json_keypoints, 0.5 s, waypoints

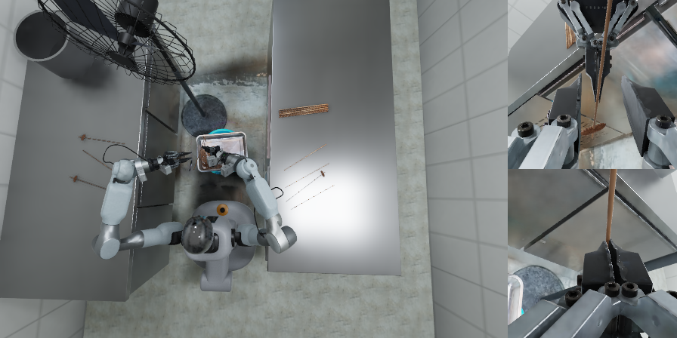R 480 25 938, 42 82 -40, 69 0 73, 2. L 422 74 997, 32 -89 -31, -69 0 -72, 27. Camera 238 -254 2109, 11 1 -99, 3 -100 0
{"right": {"points": [429.4, -72.6, 986.1, 472.2, 25.4, 930.4, 487.1, 25.4, 946.1]}, "left": {"points": [383.5, 181.8, 1033.9, 405.9, 74.5, 979.8, 438.3, 74.5, 1013.4]}}

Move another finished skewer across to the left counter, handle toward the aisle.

{"right": {"points": [429.2, -72.5, 986.1, 472.6, 25.4, 931.1, 486.4, 25.4, 945.6]}, "left": {"points": [390.7, 149.7, 1020.0, 415.7, 42.0, 969.1, 443.8, 42.4, 998.3]}}
